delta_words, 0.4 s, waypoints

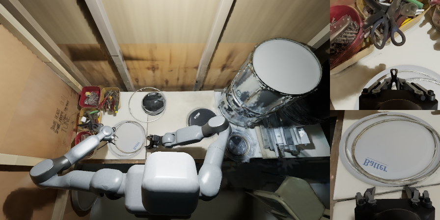R -165 1367 231, -61 79 8, 14 1 99, 70. L -446 1292 285, -28 94 21, 58 -1 82, 17. Camera 1381, -1 94 35, 100 1 0

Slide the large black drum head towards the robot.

R right 83 up 52 away 22 tipnear 1 cw 9 tipright 1 open 1 L right 61 down 2 near 8 cw 13 close 17
